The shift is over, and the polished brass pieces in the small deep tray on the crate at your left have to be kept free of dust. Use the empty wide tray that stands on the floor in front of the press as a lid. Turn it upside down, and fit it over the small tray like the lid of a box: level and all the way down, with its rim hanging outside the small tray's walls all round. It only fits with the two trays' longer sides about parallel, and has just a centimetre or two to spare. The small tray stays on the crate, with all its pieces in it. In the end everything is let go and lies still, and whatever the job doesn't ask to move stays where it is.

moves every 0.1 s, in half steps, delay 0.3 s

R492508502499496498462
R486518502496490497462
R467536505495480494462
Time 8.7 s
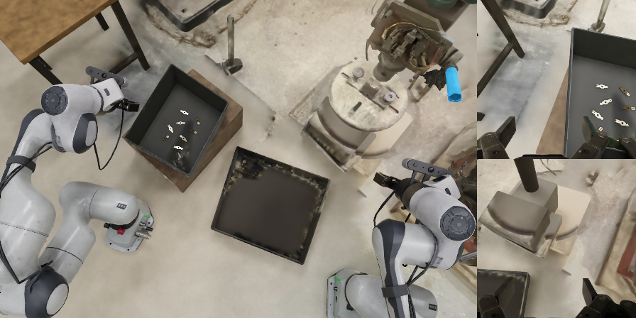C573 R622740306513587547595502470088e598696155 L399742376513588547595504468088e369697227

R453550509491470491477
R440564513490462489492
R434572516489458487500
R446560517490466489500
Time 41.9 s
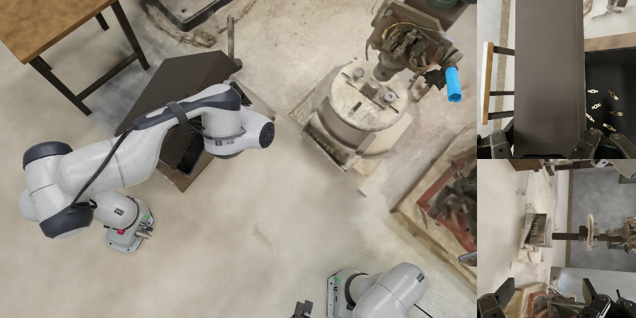C573 R547741218535519592506402517088e640711150 L462732369437554555551583476076e400669285

L563562452507494523490
L564572449507494523490
L565580446509496524490
L560586449509494524490
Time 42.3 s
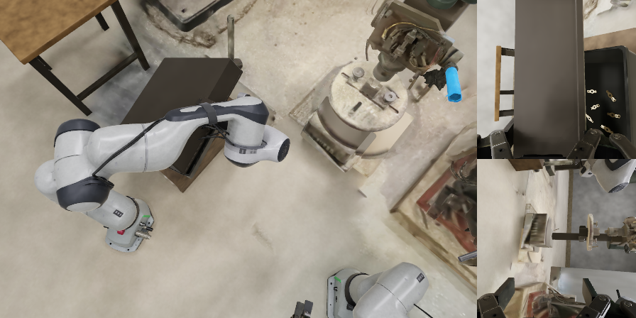C573 R547741218535519592506402517088e640711150 L468738367431544557541589481076e409672298

L554590452509494524490
L547592455509494524490
L541592456509496522490
L535572458507496514490
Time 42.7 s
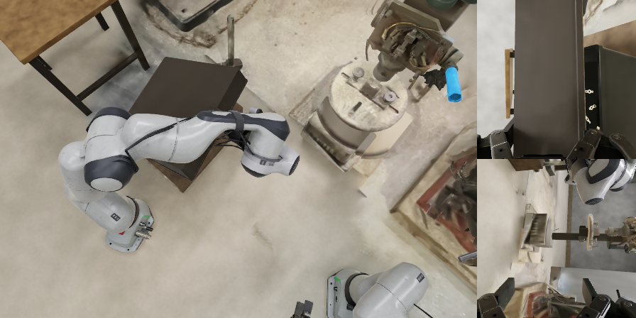C573 R547741218535519592506402517088e640711150 L473747364425530560527595487077e421680310

L527568460506496513490
L524564462505496511490
L521560461504496509490
L521550461503496505490
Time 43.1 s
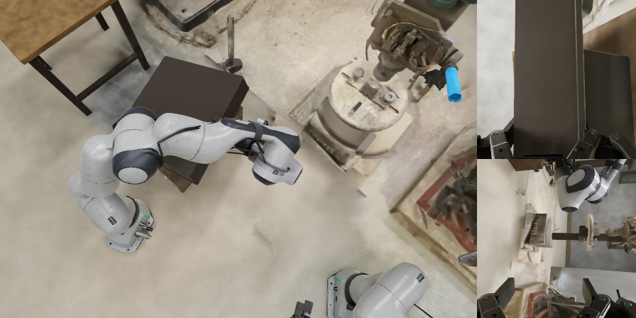C573 R547741218535519592506402517088e640711150 L476757364422516561515599493077e433689316

L519548462502498504490
L518546460502498504490
L518546460502498504490
L518546460
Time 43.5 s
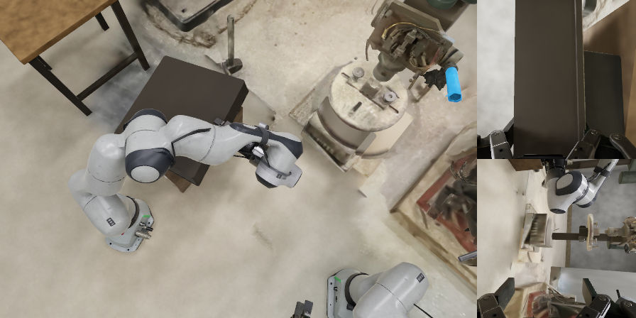C573 R547741218535519592506402517088e640711150 L476762364421509560508600496077e438694317

L518544460501498502490
L517544461501498502490
L517546461502498504490
L517542461
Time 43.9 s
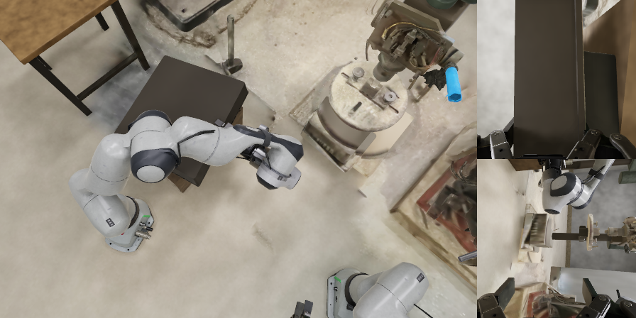C573 R547741218535519592506402517088e640711150 L476765364421505560505600497077e440697318

L517538461
L517534461
L518530458
L518528458
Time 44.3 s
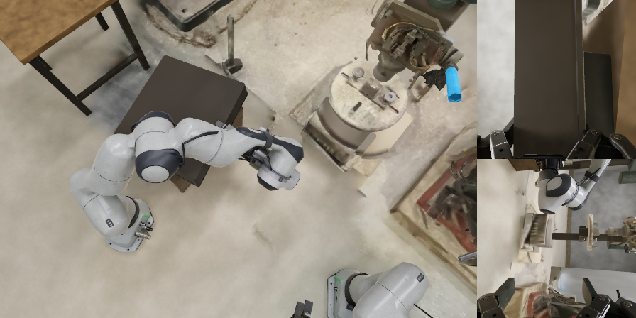C573 R547741218535519592506402517088e640711150 L476767364420502560502600499077e442699318

L515524462
L509520467
L504518471
L503516474
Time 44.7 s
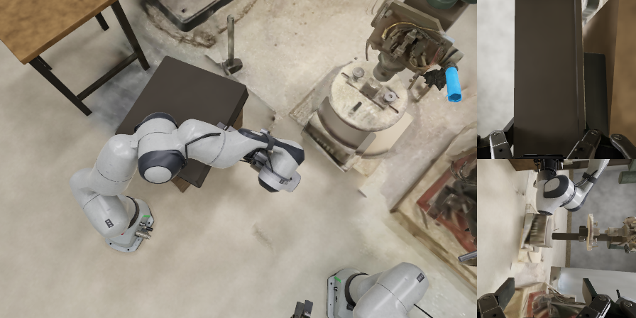C573 R547741218535519592506402517088e640711150 L478769363421502561501600499077e443701318

L503516474
L503516474
L503516474
L503516474
L503516474
L500514478
L498510481
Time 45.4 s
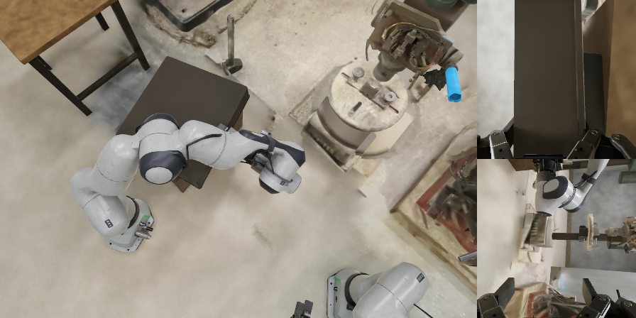C573 R547741218535519592506402517088e640711150 L478769362421502561501600499077e444701318

L497508484
L498508486
L498508486
L498508486
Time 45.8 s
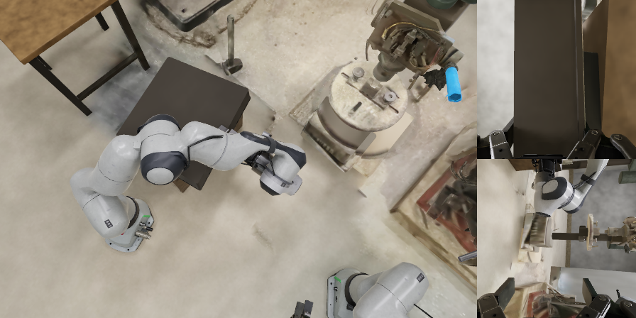C573 R547741218535519592506402517088e640711150 L479770361421502561501600499077e445702318

L498508486
L498508486
L498508486
L498508486
L498508486
L498508486
L498508486500496496514
L498508486500496496511
L498508486500496496511
L496506487501496497509
L487494491
L480494496503496505500
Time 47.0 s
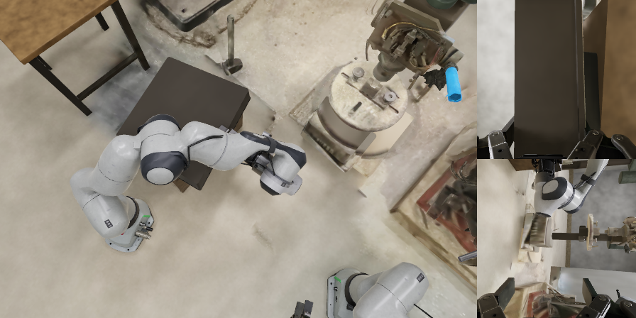C573 R547741218535519592506402517088e640711150 L480771360421504561503600498084e445702318

L478494500503496505500
L479494501503496505500
L479492501503496505500
L479492501503496505500
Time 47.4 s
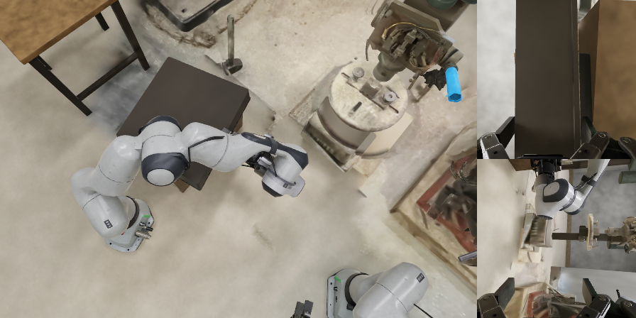C573 R547741218535519592506402517088e640711150 L481772359421506561506600497088e445703317

L479492501503496505500
L487492495503496507500
L495492489503496507500
L515490475503496507500
L531488463505496506500
L546482453503498505500
L553478448502498504500
L541456456496502495500
L528434466490506489500
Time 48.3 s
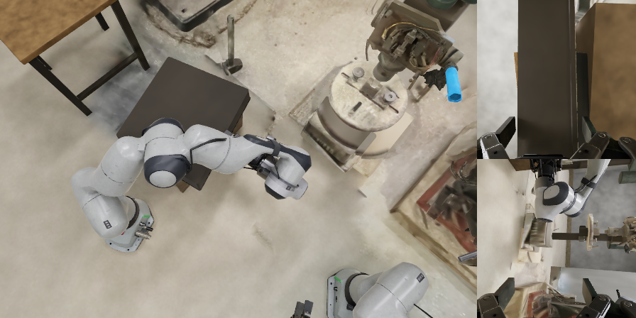C573 R547741218535519592506402517088e640711150 L485772355421507561506600497088e447704315

L509406478484510481500
L495384489481516474500
L485374496478520468500
L472370502477522467500
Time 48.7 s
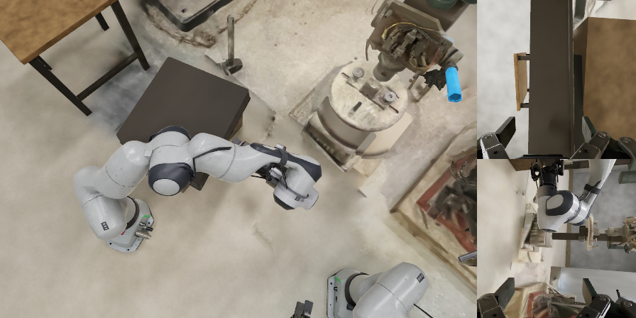C573 R547741218535519592506402517088e640711150 L493769347423512563512599495088e450705311

L464390508483520475500
L459414511490518483500
L459452516496514495500
L461482516500510504500
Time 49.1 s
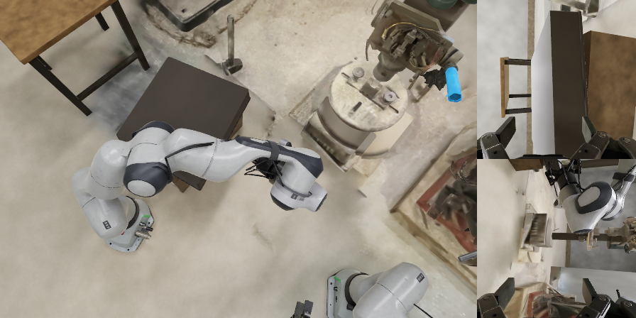C573 R547741218535519592506402517088e640711150 L497754343432535565530594482088e440692308

L464500517502506508500
L468506517501504511500
L470502517500502509500
L473498518502502508500
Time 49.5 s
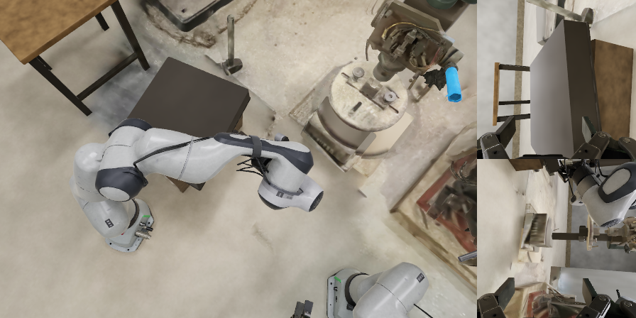C573 R547741218535519592506402517088e640711150 L496745343439542567537590477088e429682304

L473496518501502506500
L475496517501502506500
L475496517501502506500
L472494516501502506500
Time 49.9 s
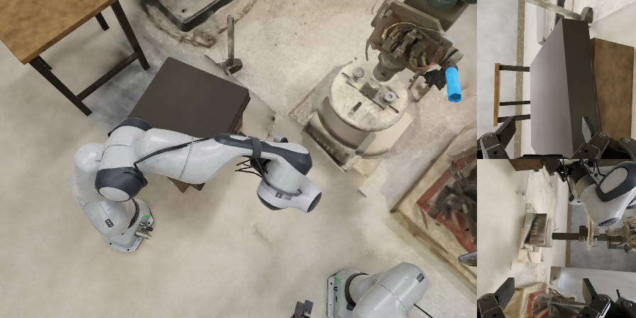C573 R547741218535519592506402517088e640711150 L495746343439542567536590477088e429682304

L472494516501502506500
L472494516502502508500
L472494516502502508500
L472494516502502508500
L472494516502502508500
L472494516501502506500
L474492515501502506500
L481490511
L487490506
L491490504
L491492504
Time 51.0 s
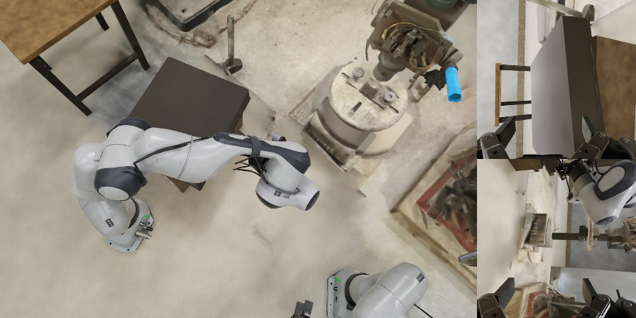C573 R547741218535519592506402517088e640711150 L493746344438541567535591477088e428682304

L491492504
L491492504
L491492504
L491492504
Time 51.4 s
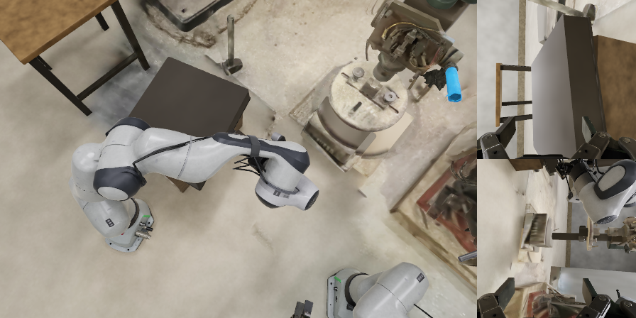C573 R547741218535519592506402517088e640711150 L493746345438541567534591477088e428681304

done
